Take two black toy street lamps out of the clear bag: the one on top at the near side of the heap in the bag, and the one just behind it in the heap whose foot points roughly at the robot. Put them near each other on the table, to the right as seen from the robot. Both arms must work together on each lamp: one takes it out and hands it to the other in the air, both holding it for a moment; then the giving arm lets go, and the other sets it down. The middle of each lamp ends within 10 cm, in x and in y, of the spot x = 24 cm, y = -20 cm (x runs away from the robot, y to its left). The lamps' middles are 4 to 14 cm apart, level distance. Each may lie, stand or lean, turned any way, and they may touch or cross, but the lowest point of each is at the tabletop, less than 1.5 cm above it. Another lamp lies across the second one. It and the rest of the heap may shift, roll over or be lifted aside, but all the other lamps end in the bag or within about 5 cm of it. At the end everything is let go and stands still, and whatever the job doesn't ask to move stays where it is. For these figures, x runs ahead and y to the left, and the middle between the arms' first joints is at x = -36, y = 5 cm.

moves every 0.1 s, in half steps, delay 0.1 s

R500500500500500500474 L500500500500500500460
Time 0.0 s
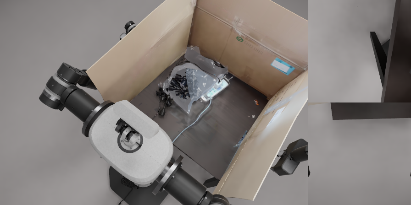C570 R637786286499600500565500576080e655736206 L473865458497600499578502438080e432845406

R502504496500500500475 L503498498500500500460
R502504496500500500490 L503498498500500500464
R500504497 L502500499500500500482
R500504497 L502500499500500500493
R500504497
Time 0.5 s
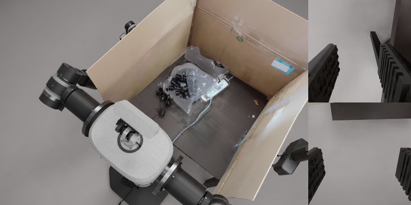C570 R637786286499600501565500576056e655736206 L473865458497600499578502438029e432845407

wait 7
L492502503e493502501
L472510510503498508500e477504503
L444520519508496517500e457508506
L413530528513496526500e432510511
L383534536518496532500e409510511
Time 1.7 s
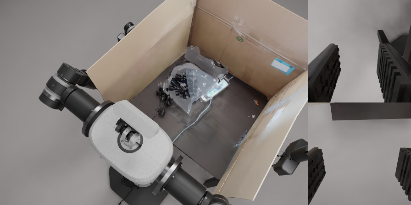C570 R637786286499600501565500576055e655736206 L465867461489599503579511439028e425846408

L359532540521498539500e390508513
L338526544522500547500e373498516
L322516546524502553500e360488516
L312502546527506557500e349476515
L308484544528512562500e343460517
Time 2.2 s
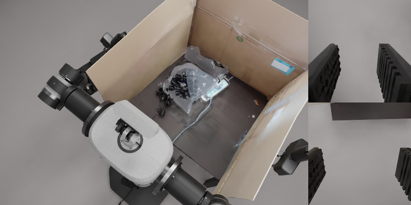C570 R637786286499600501565500576055e655736206 L430873471456588520569547445028e400847411

L317466543528516565500e344442519
L325448544526524569500e348422523
L349432541523530568500e359406525
L369420540522536569500e370390529
L396416539519544569500e389376534
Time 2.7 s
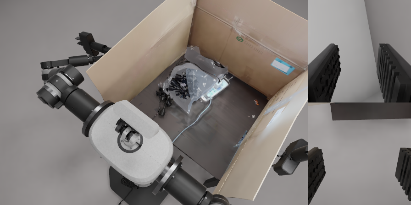C570 R637786286499600501565500576055e655736206 L386863483424542550519588456028e361830416

L425416537513548568500e410366541
L452422530508552568500e435362546
L479432525504554563500e461364551
L498444517500556561500e483364556
L515460509496556559500e506372559
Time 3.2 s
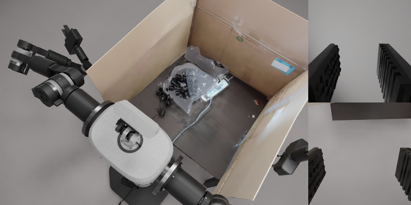C570 R637786286499600501565500576055e655736206 L370841492450489586444580478028e341794428

L527474502491556556500e524382560
L532488495485554552500e539394559
L534500488484550548500e551408554
L533500484484546541500e560422550
L532518472480542539500e567438549
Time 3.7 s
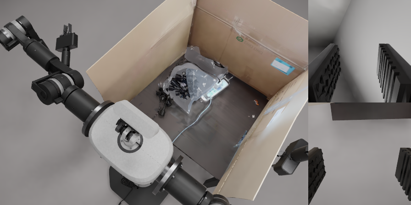C570 R637786286499600501565500576055e655736206 L378837491503488599411546508028e348768442

L526518475482536535500e565452540
L520518477484532528500e557466534
L514516479487524523500e548476526
L510512484491516517500e536486517
L507508489495510509500e521492511
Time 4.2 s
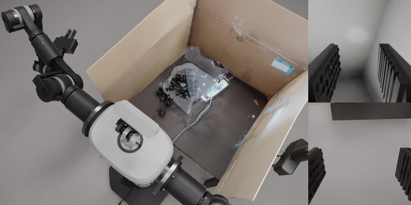C570 R637786286499600501565500576055e655736206 L384841485532507595408525529028e362758450

L502502496e508498504
hold
hold
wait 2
L498502501e501500502
L494506505501504504500e505504503
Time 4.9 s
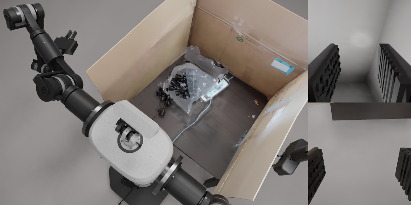C570 R637786286499600501565500576055e655736206 L384842484534509593408523532028e364757452

L488512507502508509500e509508505
L482516509504512512500e515514506
L477522513505516516500e519520508
L474530515503520520500e523526510
L475532517505524522500e527534509
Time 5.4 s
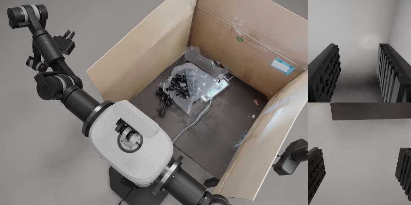C570 R637786286499600501565500576055e655736206 L380846487543511590410512542028e368761453

L481538518506528523500e530544509
L485546517504532525500e533552510
L493552513503538523500e535562506
L503560510502542522500e535572503
L512568503499544521500e533578497
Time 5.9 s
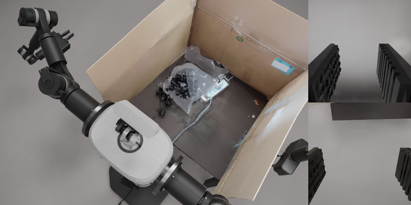C570 R637786286499600501565500576055e655736206 L377856492564517574425493566028e376774455

L524580491496548518500e533588490
L535590480494550515500e529600482
L543600464493552511500e526604472
L553610441491554507500e519614460
L555618418485552504500e514614450
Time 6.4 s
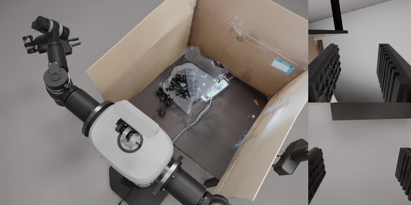C570 R637786286499600501565500576055e655736206 L386877488588528539463488592028e383797450

L557618399483550501500e507614438
L557616376481548495500e499612427
L554614353478546492500e489612412
L547606333479544489500e482606402
L543592318476540486500e476598392
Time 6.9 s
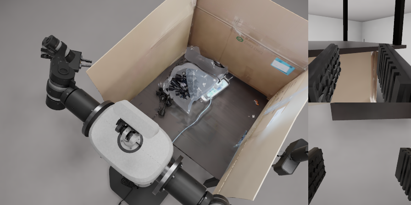C570 R637786286499600501565500576055e655736206 L401906458596527493506503600028e383825432

L534574310475534484500e471586386
L526560306474530483500e464576380
L520544303475526481500e458566373
L511528300476524483500e459548380
L508508320478516482500e459538380
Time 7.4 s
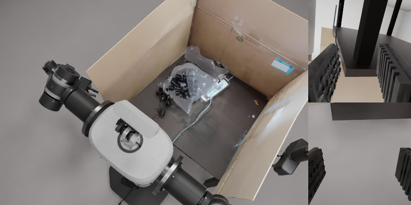C570 R637786286499600501565500576055e655736206 L410921410592507461537520591028e375845403

L503496329478514482500e459530380
L500486342482512484500e459518387
L495480348482512486500e461508393
L496472378484502487500e466502405
L492472389487504490500e470496417
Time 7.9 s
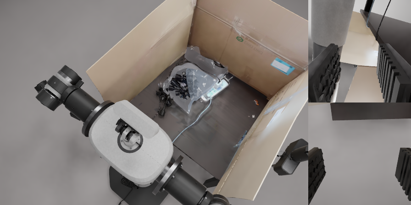C570 R637786286499600501565500576055e655736206 L411918371587485452550528582028e365850375

L494474415490502490500e474494431
L495478433492502493500e480494449
L496482450495502497500e485494458
L496488472e490496475
L499496488e497498492
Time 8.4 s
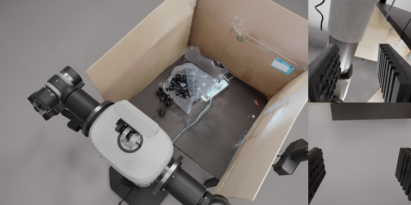C570 R637786286499600501565500576055e655736206 L410912353584477451554530579028e360849360

hold
hold
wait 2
L506500498e504502499
L525504493497498500500e505504491
L550506483497496500500e507504477
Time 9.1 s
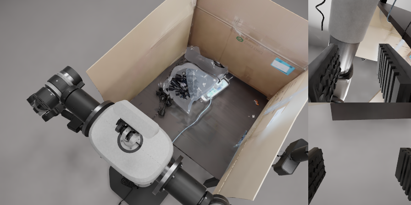C570 R637786286499600501565500576055e655736206 L411912352585476452553531579028e359849358

L573506473497494500500e506502459
L596498467496490501500e505500445
L616488459492486499500e507498431
L633472456488482497500e510496423
L644454460482480496500e510490416
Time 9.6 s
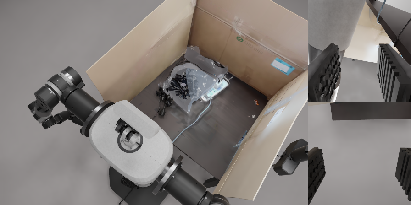C570 R637786286499600501565500576055e655736206 L435912346589475462545535582028e361849346

L656426466477474493500e511484407
L658402474471472492500e513478400
L651380485463470491500e516472398
L641360501454468488500e518466397
L621348511452470484500e520462400
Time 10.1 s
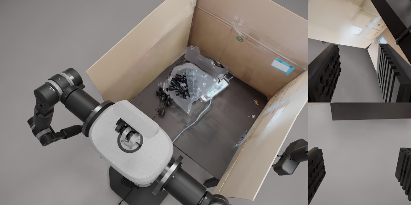C570 R637786286499600501565500576055e655736206 L476889342593465495525556579028e365844322

L604340528448470483500e523456403
L583336541441470480500e522450406
L560342550443474479500e523448413
L542352556443478479500e525446419
L523364558446480477500e526448426
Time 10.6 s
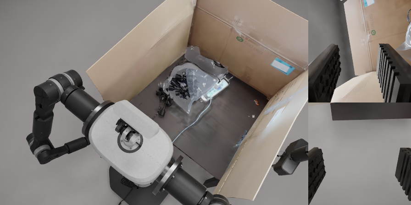C570 R637786286499600501565500576055e655736206 L499848354583460540520587546028e370832299

L511378555449484477500e525450435
L503392552451486477500e524452443
L495412545461488480500e521460455
L493430536468492482500e517466464
L493450526479494486500e515474473
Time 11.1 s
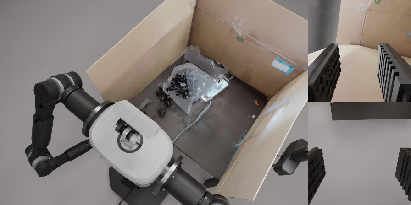C570 R637786286499600501565500576055e655736206 L501821368569469566534594508028e376821284

L494472515488496491500e509484485
L499488506e502494493
L500496500
hold
hold
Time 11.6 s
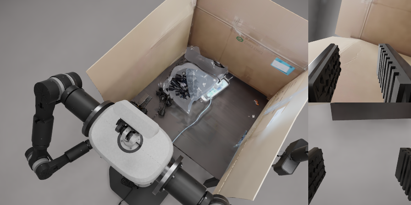C570 R637786286499600501565500576055e655736206 L500815371565471570539592502028e378818281

hold
L502504503500500503500e500502503
L512510506498502504500e504508505
L523520510497504505500e513516507
L534530517496504511500e520524512
L543538522494504515500e527530515
L551544526492504516500e535536518
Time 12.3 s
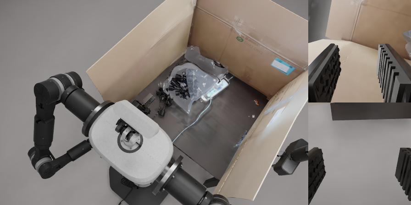C570 R637786286499600501565500576055e655736206 L506821373569478569533595497028e381821283

L556552529491504517500e541542523
L560556534491506520500e545544528
L561558538489506521500e550546532
L558556541489502521500e556546535
L559560543489502524500e561546538
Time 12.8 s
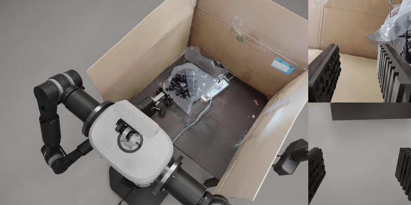C570 R637786286499600501565500576055e655736206 L521837381575500566512598486028e392832289

L556560542485502527500e563544542
L550554547485500527500e566542545
L544548546487500526500e567538546
L539544543486500524500e567532546
L532540541484498525500e567528546
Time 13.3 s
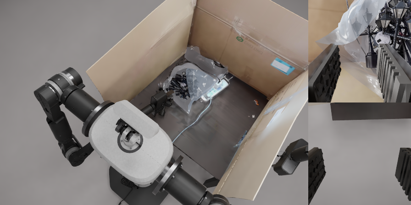C570 R637786286499600501565500576055e655736206 L533855391572529563486595471028e408842300

L525532539484496525500e568524548
L520524535486496524500e566520548
L515520532487496523500e563516544
L512516528486494521500e559512543
L507510522486494518500e557508539
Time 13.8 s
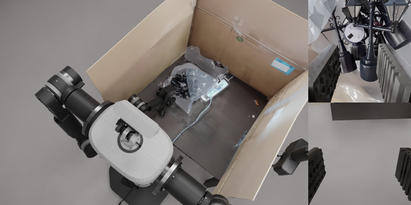C570 R637786286499600501565500576055e655736206 L538865399559555558465583457028e424847311

L505502519488496514500e550504534
L501502514488496514500e542502531
L500500510490496513500e540502527
L501496507493496511500e529500520
L499496506495496507500e522500515
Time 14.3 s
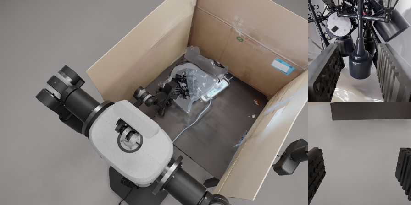C570 R637786286499600501565500576055e655736206 L537868402548570553455572446028e435849319

L501496504e512500509
Le504500505
hold
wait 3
L515524516e506504518
L540566545501502502500e516512549
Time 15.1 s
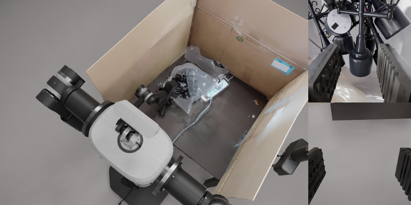C570 R637786286499600501565500576055e655736206 L538868403546572553455570444028e438849322

L541574555e517514558
L516538530e509508531
L503508510
hold
hold
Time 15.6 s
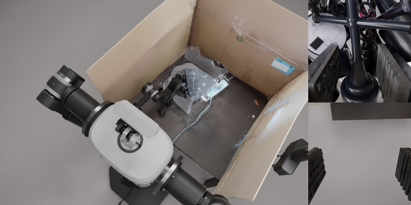C570 R637786286499600501565500576055e655736206 L545877411546571553454570446027e441850329

hold
L499502498498500501472
L500502500500500500472
L500500500500500500488
L500500500500500500493
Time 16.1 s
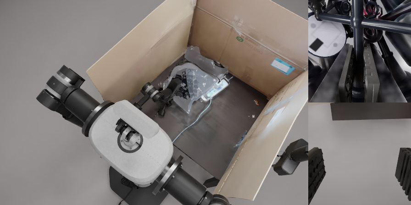C570 R637786286499600501565500576055e655736206 L544878411546572553454570445007e441850329

L500498500500500500493
L500500500500500500493
hold
hold
hold
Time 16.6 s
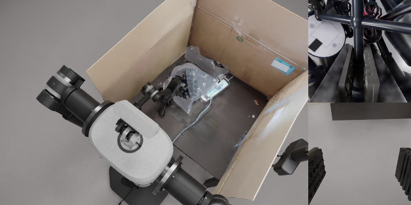C570 R637786286499600501565500576055e655736206 L544878411546572553454570445007e440850328

hold
L497474492508500494493e489500486
L493408475524500481493e461498454
L484360454532500472493e443494431
L484380454525500477493e450492440
L490450475510500490493e476494470
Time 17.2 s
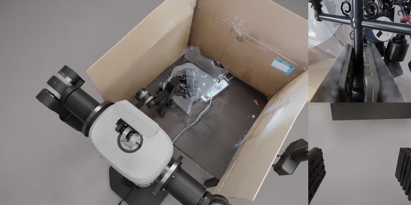C570 R637786286499600501565500576055e655736206 L542858406554555564465584458007e434850321

L498492491
hold
hold
hold
hold
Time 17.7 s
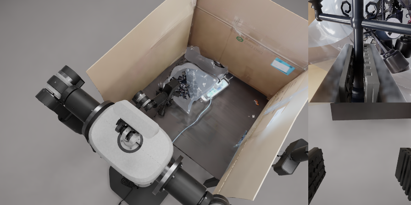C570 R637786286499600501565500576055e655736206 L542854404556551565467586460007e431850318

L497500502504502502493e494502502
L493498508512504509493e489504506
L489496511522508515493e485508507
L484492518535512521493e473510508
L476488521544514527493e466514512
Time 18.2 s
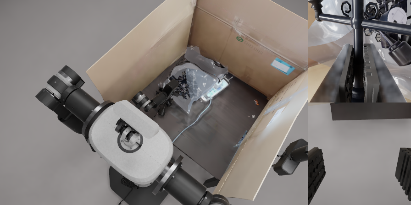C570 R637786286499600501565500576055e655736206 L540853406555547569459587473007e429851319

L475484520550516534493e461516515
L475480517558520541493e456516519
L477474513567522546493e448516521
L477472506572522553493e442516523
L481468492576524554493e437514524
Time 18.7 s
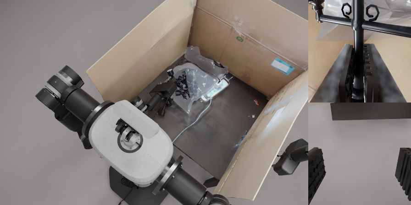C570 R637786286499600501565500576055e655736206 L534847411554526580429565527007e417854323

L485468481577524556493e433512525
L488472469583524560493e431510526
L494474457584524558493e430508527
L495482442584522558493e430506530
L496488434586522557494e430502530
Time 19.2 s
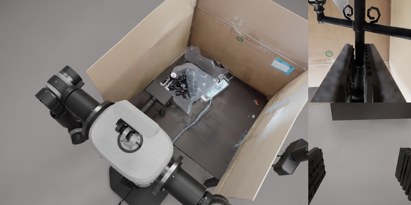C570 R637786286499600501565500576055e655736206 L531837404566496575426481564007e401857330

L497496426583522554494e430500527
L495506420581520551494e433496528
L494514418576520544494e439494526
L491522418572520540494e440492524
L489528422567516536493e446492522
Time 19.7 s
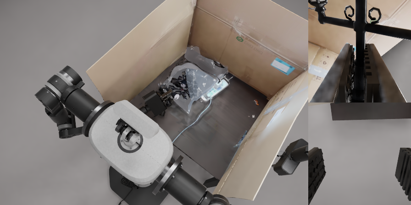C570 R637786286499600501565500576055e655736206 L530837383584481551462413531007e384857336

L487528429560516531494e453492522
L487526439550514524493e460492517
L487524452539510517494e469492512
L490520462528508513494e477494510
L494512479516506508494e485496507
